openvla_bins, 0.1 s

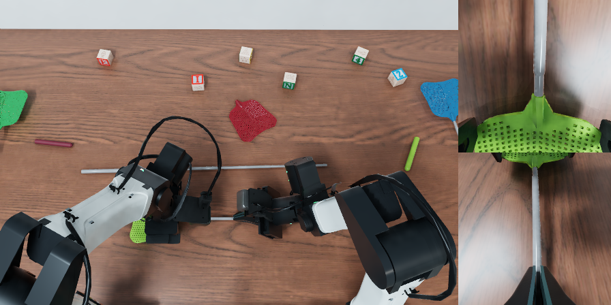R 22 144 886, -85 21 48, 1 -92 40, 6. L -130 144 882, 5 36 93, 1 93 -36, 85. Camera 893, -2 -41 -91

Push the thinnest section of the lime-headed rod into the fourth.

128 128 128 128 128 128 2 128 128 128 128 127 128 210
